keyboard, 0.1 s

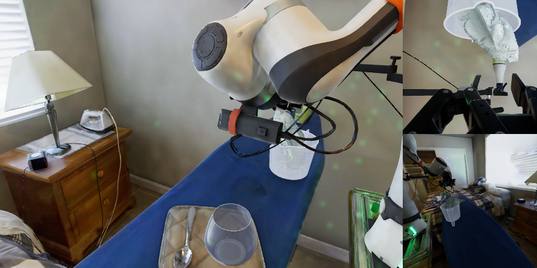R 205 202 621, 57 49 67, -77 1 64, 43. Camera 425, 0 41 91, 100 -1 0

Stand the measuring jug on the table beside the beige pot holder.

> d8 r6 w10 k4 j3 z7
